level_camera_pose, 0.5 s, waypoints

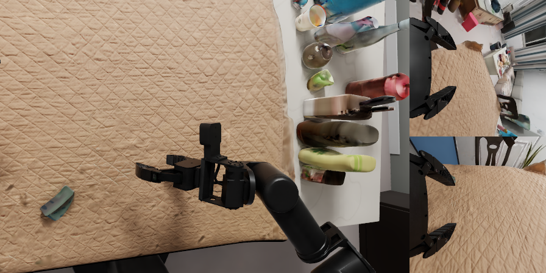R 162 777 -87, -56 82 14, 83 55 9, 105. L -199 693 176, 27 59 76, 92 8 -39, 105. Camera 851, 38 93 -3, 93 -38 0
R541694228444582514583555509105 L450673294527559576592508461105

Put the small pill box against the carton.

R504699218444575535577533554105
